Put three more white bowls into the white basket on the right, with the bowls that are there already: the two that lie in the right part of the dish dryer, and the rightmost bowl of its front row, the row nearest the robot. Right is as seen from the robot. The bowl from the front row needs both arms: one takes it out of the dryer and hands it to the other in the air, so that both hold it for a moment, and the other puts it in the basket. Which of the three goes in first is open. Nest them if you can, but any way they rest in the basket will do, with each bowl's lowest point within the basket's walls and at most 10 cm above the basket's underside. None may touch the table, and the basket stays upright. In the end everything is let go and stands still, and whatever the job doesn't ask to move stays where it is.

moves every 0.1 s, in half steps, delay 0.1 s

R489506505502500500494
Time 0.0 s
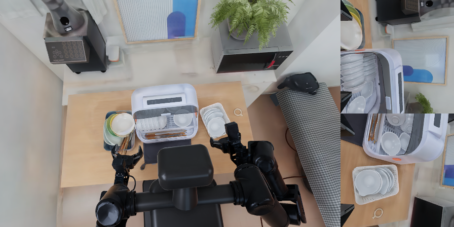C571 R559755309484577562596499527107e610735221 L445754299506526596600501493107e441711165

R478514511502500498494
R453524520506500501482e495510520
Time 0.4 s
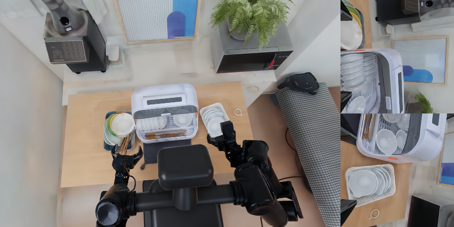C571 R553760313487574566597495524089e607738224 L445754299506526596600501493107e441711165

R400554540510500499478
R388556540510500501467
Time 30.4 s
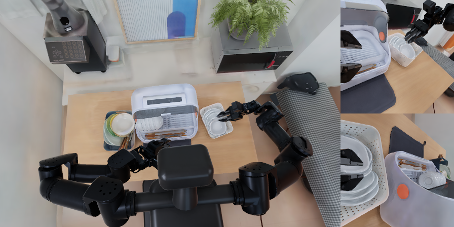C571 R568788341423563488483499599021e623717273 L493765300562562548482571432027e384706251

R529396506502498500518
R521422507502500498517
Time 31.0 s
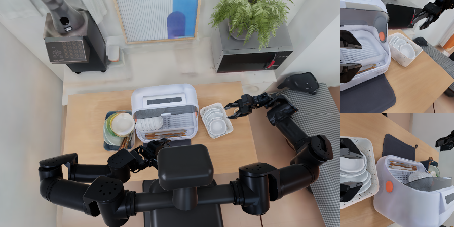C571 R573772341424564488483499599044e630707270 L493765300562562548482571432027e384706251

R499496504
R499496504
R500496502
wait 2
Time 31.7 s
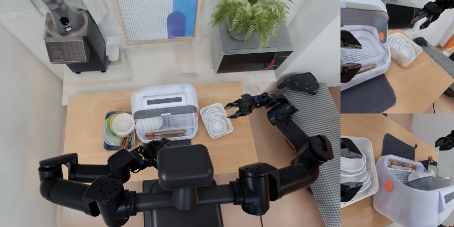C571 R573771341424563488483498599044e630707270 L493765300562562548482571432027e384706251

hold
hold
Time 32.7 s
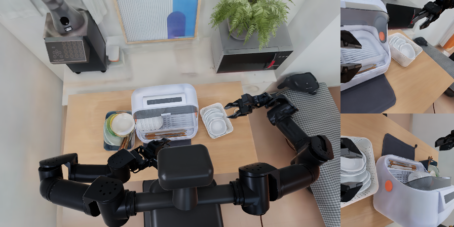C571 R573771342424563488483498599044e630707270 L493765300562562548482571432027e384706251

done
